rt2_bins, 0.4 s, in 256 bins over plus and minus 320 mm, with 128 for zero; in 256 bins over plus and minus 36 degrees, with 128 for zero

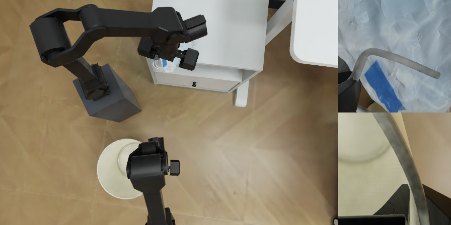R 29 -106 -205, -19 -10 -98, 86 -49 -12, 4. L 263 222 19, -1 0 -100, 71 -70 -1, 63. Camera 155 -6 749, 4 9 -100, 89 -46 -1

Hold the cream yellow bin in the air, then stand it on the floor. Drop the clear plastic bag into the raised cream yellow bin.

0 128 128 136 136 141 128 255 128 128 136 128 128 128 190
